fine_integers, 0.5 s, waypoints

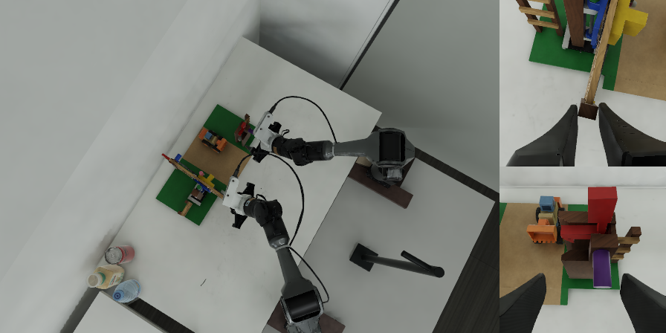R 435 -151 116, 69 -2 -73, -2 -100 0, 68. L 385 70 128, 48 9 -87, 18 -98 0, 18. Camera 291 131 1440, 8 -14 -99, -86 -50 0
43521,-15112,11619,29091,-302,11571,6779,38491,6951,12755,-29815,-2708,-7861,1844

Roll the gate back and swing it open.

43525,-15115,11624,29105,-272,11571,6765,38769,6828,13478,-29684,-2704,-8199,1756
